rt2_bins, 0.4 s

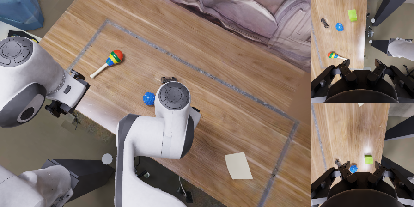R 443 -33 200, 3 1 -100, -100 -2 -3, 85. L 324 259 296, -1 1 -100, -100 -3 1, 85. Camera 294 -72 992, 22 13 -97, 51 -86 0

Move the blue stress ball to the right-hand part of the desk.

0 148 165 107 128 130 129 0 128 128 128 128 128 128 0
